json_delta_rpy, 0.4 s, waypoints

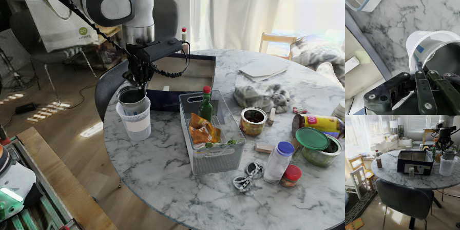R 454 -100 168, -12 2 -99, -99 -6 12, 3. Camera 133 -579 569, 51 53 -68, 69 -73 -6

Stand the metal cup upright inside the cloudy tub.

{"arm": {"position": {"x": -3.1, "y": -1.2, "z": -20.4}, "rotation": {"roll": -1.4, "pitch": 0.6, "yaw": -0.5}, "grip": 0.02}}
